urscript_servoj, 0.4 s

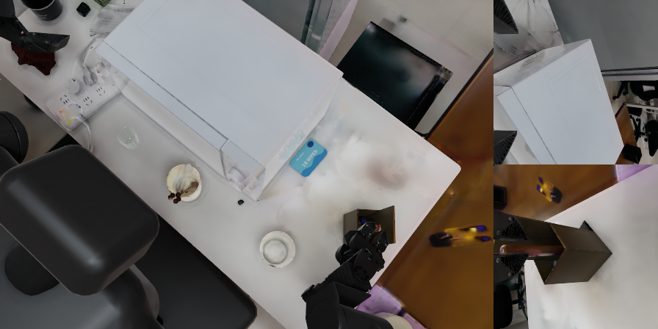R joints 54 -111 -13 -130 69 13 42, 444 -291 145, 67 0 -75, 3 100 2, 16. L joints 43 30 82 -150 40 68 -62, 264 426 348, 73 -34 -60, -41 -91 2, 108. Camera 165 -182 1124, 18 19 -97, 72 -69 0
servoj([0.9426, -1.9389, -0.2330, -2.2612, 1.2111, 0.2336, 0.7391]) # right
rq_move(216) # right
servoj([0.7523, 0.5192, 1.4390, -2.6147, 0.6939, 1.1870, -1.0821]) # left
rq_move(0) # left

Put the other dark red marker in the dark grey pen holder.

servoj([1.0912, -1.9995, -0.2753, -2.2091, 1.2277, 0.3313, 0.7196]) # right
rq_move(252) # right
